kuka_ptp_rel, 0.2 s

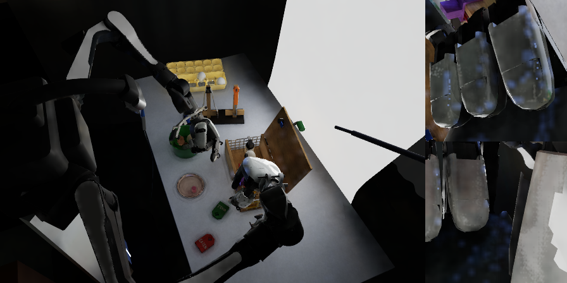R joints 17 -37 71 57 -76 -107, 318 -226 272, -70 39 -60, -52 -85 6, 29, tips 34 99 69, 35 45 75, 22 72 5, 35 72 -11, 51 70 -24. L joints 27 -59 48 -20 18 -32, 318 -22 187, 19 -92 35, 39 -26 -88, 54, tips 34 -112 75, 37 -32 76, 19 -71 12, 34 -70 -2, 41 -78 -26. Camera 122 -570 1023, 22 56 -80, 93 -37 0

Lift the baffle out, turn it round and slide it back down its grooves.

R: PTP_REL {A1 0.36, A2 -0.31, A3 0.18, A4 -0.30, A5 -0.37, A6 0.15}
R: GRIP(35.7)
L: PTP_REL {A1 -0.67, A2 -1.75, A3 1.41, A4 6.04, A5 -3.24, A6 0.80}
L: GRIP(47.9)
